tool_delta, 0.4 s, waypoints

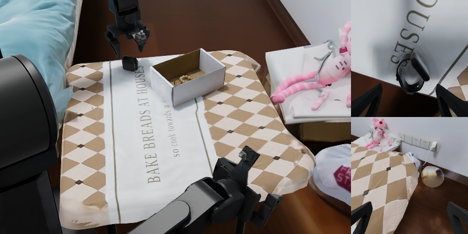R 173 694 598, 71 39 58, 63 -1 -77, 99. L -143 711 1147, 3 100 0, -85 2 -52, 73. Camera 764, 0 65 76, 100 0 0

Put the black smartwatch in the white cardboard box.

R500500500500500500499 L501505523498498501501
